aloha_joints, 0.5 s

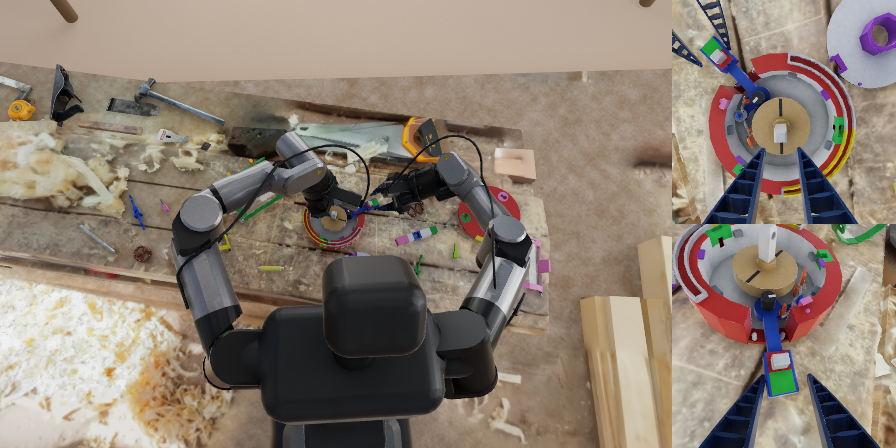R joints -63 -49 68 -51 46 -64 -22, 449 -119 24, -3 72 -69, 96 20 17, 40. L joints -93 42 -81 -80 -74 -70 -35, 401 25 106, -9 -25 -97, -94 34 0, 29. Camera -14 33 1271, 30 -2 -95, -5 -100 1
[-1.619, 0.735, -1.411, -1.393, -1.284, -1.223, -0.610, 0.29, -1.103, -0.857, 1.189, -0.886, 0.809, -1.119, -0.383, 0.40]

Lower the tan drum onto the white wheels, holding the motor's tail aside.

[-1.647, 0.741, -1.441, -1.392, -1.252, -1.209, -0.603, 0.33, -1.103, -0.857, 1.189, -0.886, 0.809, -1.119, -0.383, 0.40]
